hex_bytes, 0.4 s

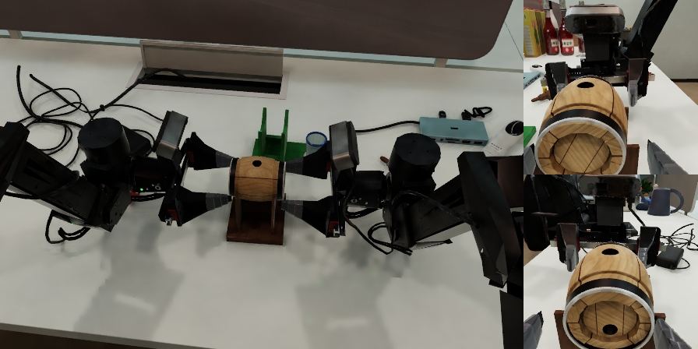R 38 515 462, -100 0 7, 7 3 100, 74. L -52 511 470, 100 -2 -9, -9 -2 -100, 73. Camera 611, 0 73 69, 100 0 0

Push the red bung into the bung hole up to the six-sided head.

83879166261C7C994A26E7DE7D866596E7BE698281
